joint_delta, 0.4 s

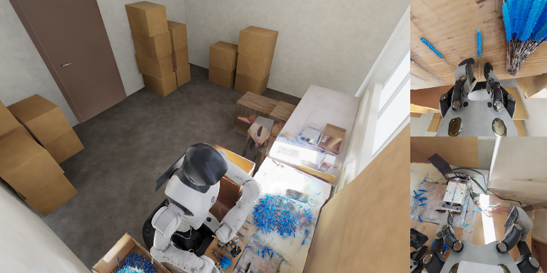R joints -89 -73 91 -126 -73 1 63, 463 -249 195, 82 12 -57, 14 -99 0, 120. L joints -5 -96 40 -92 -77 48 -4, 247 -27 12, 0 0 -100, -25 -97 0, 20. Camera 426 -495 1540, -41 59 -69, 82 58 0

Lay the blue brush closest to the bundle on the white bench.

L493493508502488488498483
